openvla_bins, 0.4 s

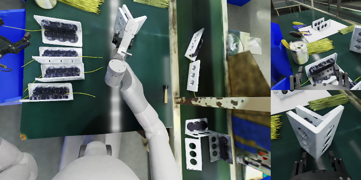R -54 -253 606, 7 -77 63, 92 29 25, 50. L -375 -184 390, 30 -86 40, 86 43 27, 70. Camera 701, 29 -5 -96

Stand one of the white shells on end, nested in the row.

174 179 131 130 100 108 183 128 128 128 128 128 128 255
